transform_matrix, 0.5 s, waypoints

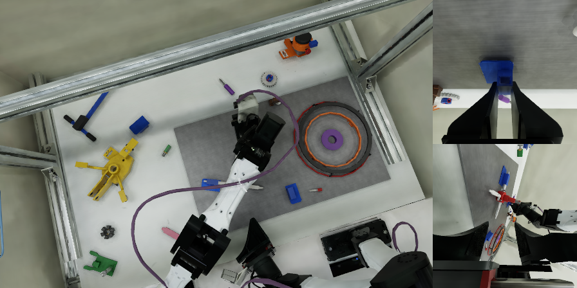R 132 -12 84, 88 27 -40, 37 16 91, 63. L 430 -75 39, 70 0 -71, 0 100 -1, 17. Camera 233 70 956, 18 -5 -98, -28 -96 0
right matrix: -0.306 0.373 0.876 0.132 0.951 0.156 0.266 -0.012 -0.038 0.915 -0.402 0.084; gripper: 0.063
left matrix: -0.714 -0.001 0.700 0.430 -0.005 1.000 -0.005 -0.075 -0.700 -0.007 -0.714 0.039; gripper: 0.017

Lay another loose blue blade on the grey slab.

right matrix: -0.306 0.372 0.876 0.132 0.951 0.156 0.266 -0.012 -0.038 0.915 -0.402 0.084; gripper: 0.064
left matrix: -0.708 -0.013 0.707 0.429 -0.006 1.000 0.012 -0.077 -0.707 0.004 -0.708 0.044; gripper: 0.000
